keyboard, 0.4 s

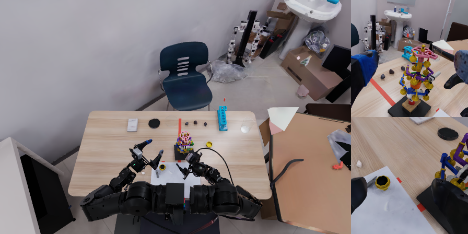R 11 1060 391, -76 35 55, 59 0 81, 62. L -111 939 417, 68 -16 71, 70 -12 -70, 80. Camera 1249, -1 85 53, 100 2 0

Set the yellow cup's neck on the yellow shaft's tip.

R> a31 f45 s12 k2 q7 l4
